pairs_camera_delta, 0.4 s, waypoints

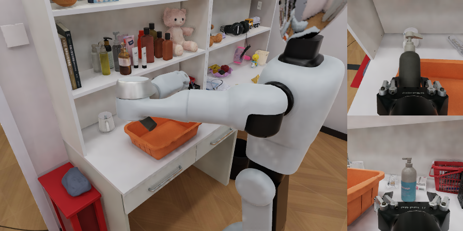R 113 -71 1543, -90 -6 44, 41 -48 77, 84. L -153 9 1198, -57 47 68, 60 -34 73, 53. Camera 835, 0 -85 -53

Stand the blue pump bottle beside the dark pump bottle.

R: rotation rx=+0.0 ry=+0.0 rz=-0.1 grip=+1 | L: position x=-49 y=-87 z=-45 rotation rx=+17.6 ry=-6.4 rz=+17.1 grip=-24
